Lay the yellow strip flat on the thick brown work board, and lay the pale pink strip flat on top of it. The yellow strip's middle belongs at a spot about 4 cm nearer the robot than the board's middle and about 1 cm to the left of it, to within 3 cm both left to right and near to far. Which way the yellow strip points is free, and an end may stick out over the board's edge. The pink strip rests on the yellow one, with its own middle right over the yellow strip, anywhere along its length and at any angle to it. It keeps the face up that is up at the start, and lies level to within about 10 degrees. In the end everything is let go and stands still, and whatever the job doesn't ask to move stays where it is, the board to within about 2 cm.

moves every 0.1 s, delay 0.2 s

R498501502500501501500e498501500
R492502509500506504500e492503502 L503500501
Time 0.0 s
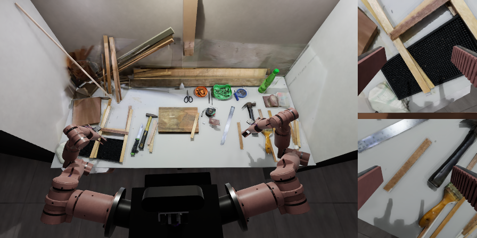C564 R605759360500595531574479564081e635731313 L379761350495596528576522438082e359734302

R483505515500512508500e484506504 L503500501
R474509520499517512500e476509506
R466514523497521513500e468510507
R459518525496523513500e460509509
R452520525495523512500e454508509
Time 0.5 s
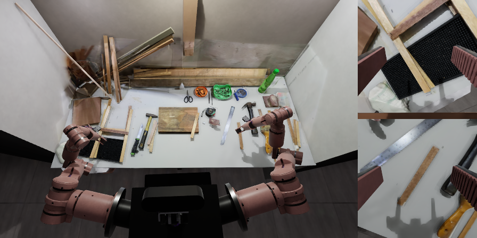C564 R596764365494596529587490549081e627734313 L379761350495596528576522438082e359734302

R447522523494524510500e449505509
R444523520494523507500e446502507
R441523516495521503500e444498505
R440519513497519500500e444494503
R441514509500516498500e445491500
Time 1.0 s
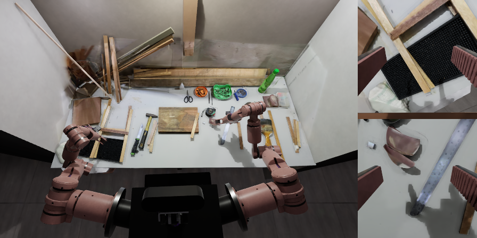C564 R569776376491597523599508506081e602737316 L379761350495596528576522438082e359734302

R444509507503513496500e448489497
R448503506505511495500e452486496
R453497505507509494500e457485495
R460493505508506495500e464485494
R467491505508503496500e472488494
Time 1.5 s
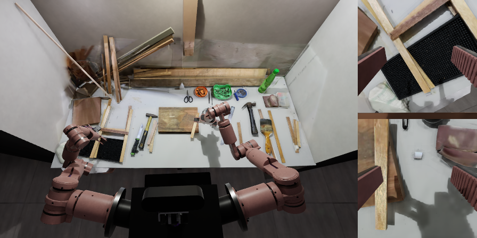C564 R540782379504596528598502479081e576733314 L379761350495596528576522438082e359734302

R477491504507502497500e480490496
R487494503504502498500e488494498
R496498502e495496500
R501500502
R502500502
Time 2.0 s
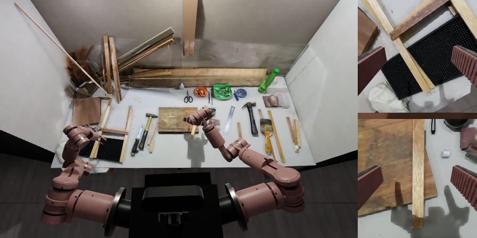C564 R526778380511592539597500474081e564728311 L379761350495596528576522438082e359734302

R502500502
R502500502
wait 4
R501502501500500500460
R501504501500500500460
R502504500500501500460
R502504500500501500479
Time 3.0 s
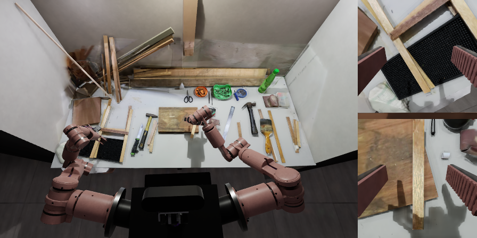C564 R527778380511591539597500474063e564727311 L379761350495596528576522438082e359734302

R501504500500500500494
R501504500
R501503500
R500503500
R500503500
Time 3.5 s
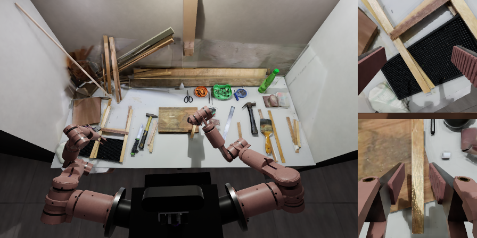C564 R527780381511591539596500473032e564728311 L379761350495596528576522438082e359734302

R501502500
R501502500
R500502500
R500502500
R500502500
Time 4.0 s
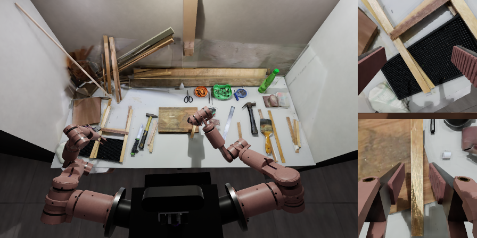C564 R527781381511591539596500473032e564729311 L379761350495596528576522438082e359734302

R500503500
R500503500
R500503500
R500502500
R500502499
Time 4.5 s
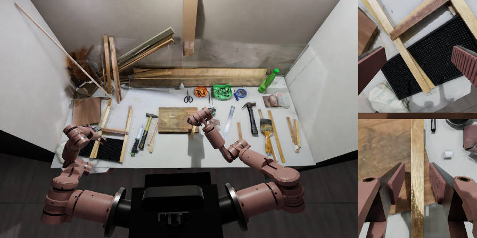C564 R527782381511591539596500473032e564729310 L379761350495596528576522438082e359734302

hold
hold
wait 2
R501504500
R500508500
R500508500
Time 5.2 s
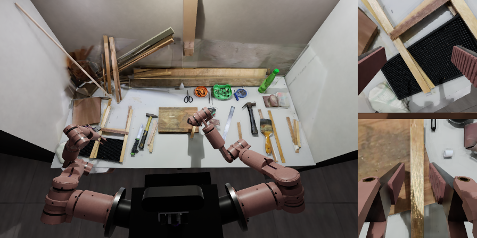C564 R527783381511591539596500473032e565729310 L379761350495596528576522438082e359734302

R500505500
R500503500
R500503500
R500502500500501500478
R500501500500501500478
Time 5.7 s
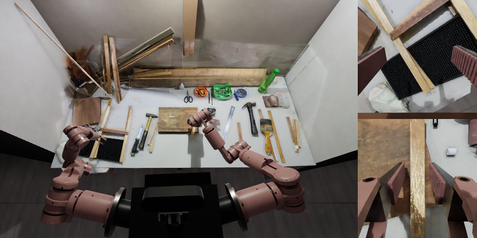C564 R527786381511591539596500473032e565730309 L379761350495596528576522438082e359734302

R500500500500500500486
R500500499500500500492
R500500500500500500492
R501500500500500500492
R500494500
R500488500
R500492500
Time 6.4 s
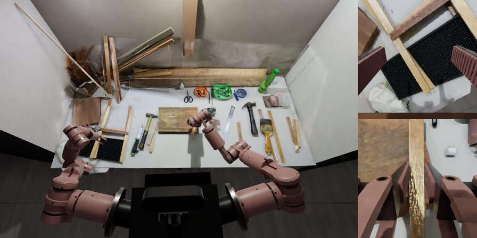C564 R528787381512591539596500472019e565730309 L379761350495596528576522438082e359734302

R500492501
R500488500
R500491500
R500497500
hold
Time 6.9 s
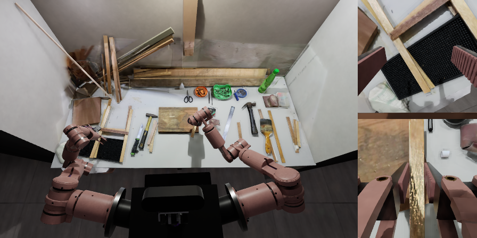C564 R528782381512591539596499472019e564729310 L379761350495596528576522438082e359734302

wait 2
R490501503499495500490e497497501
R467504508499483500490e491490503
R442505510499472500490e484483504
R431505507500468500490e480478504
R436503502501471501490e482480502
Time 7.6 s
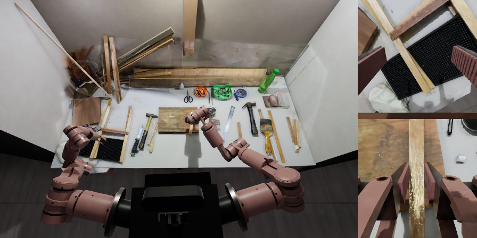C564 R518782383505592539599499490019e562726311 L379761350495596528576522438082e359734302

R458501499501481501490e488486501
R483500498500492500490e495493501
R497500499
hold
hold
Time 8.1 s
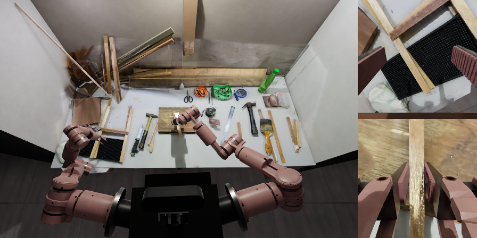C564 R496784383490591539597500525019e555719312 L379761350495596528576522438082e359734302

hold
R500504500
R500507499
R500506499
R500505499
R500505500
R500503500500500500514
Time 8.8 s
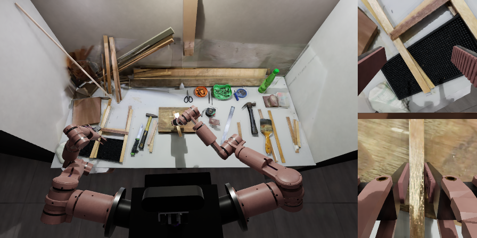C564 R495785383489591539597500526019e555719312 L379761350495596528576522438082e359734302

R501501500500501500514
R500500500500501500511
hold
hold
hold
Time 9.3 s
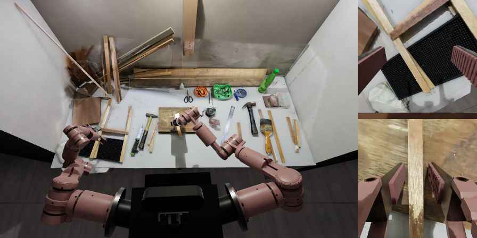C564 R496786383490591539597500525031e555719312 L379761350495596528576522438082e359734302

hold
R500495500500500500540
R500490500500500500540
R500487500500500500539
R500486500500500500520
R500492501500500500508
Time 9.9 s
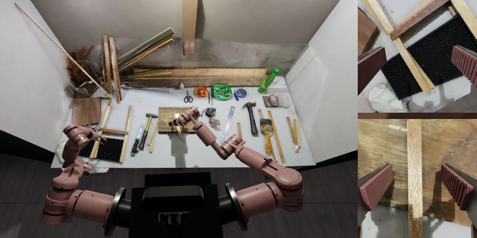C564 R496785382491592539597499525067e555719312 L379761350495596528576522438082e359734302

R500497501
hold
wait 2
R505499502e504503501
R519494508499501501500e513507506
R538489515498503502500e524511511
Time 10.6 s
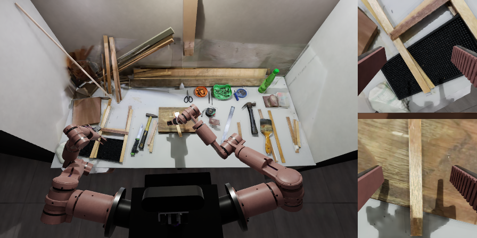C564 R496781383490592539597500525080e556718313 L379761350495596528576522438082e359734302

R553484518498504502500e533513514
R563479517499502502500e540514515
R567476514e545514514
R566476508502500499500e544511512
R559478503503498498500e540509509
